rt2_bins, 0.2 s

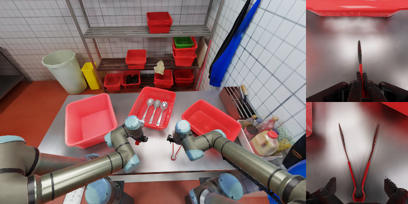R 274 -122 111, 13 -6 -99, -39 -92 0, 87. L 305 139 127, 14 -6 -99, -34 -94 1, 4. Camera -94 53 986, 66 -1 -75, -3 -100 -1

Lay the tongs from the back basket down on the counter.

0 128 128 128 128 128 128 0 114 133 106 128 128 128 254
